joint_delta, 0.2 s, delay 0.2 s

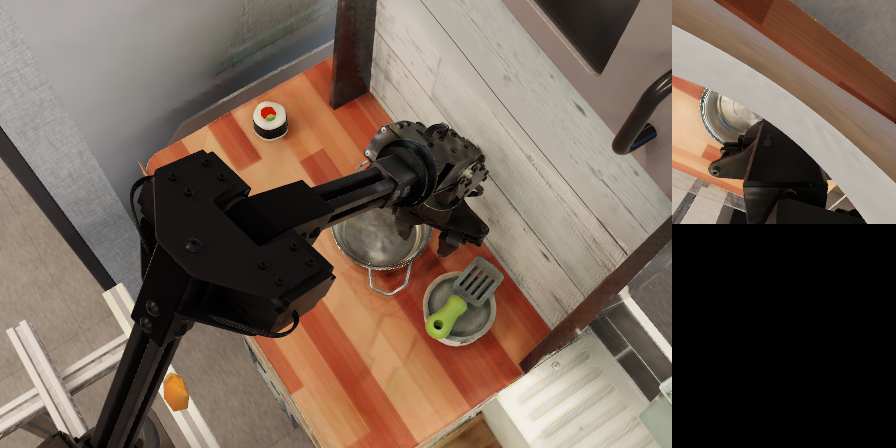R joints 13 32 12 2 46 -22, 344 80 58, -1 0 -100, 55 -83 0, 29. Camera 115 -129 848, 19 31 -93, 85 -52 0

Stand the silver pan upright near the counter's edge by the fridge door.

R507505498502491494499
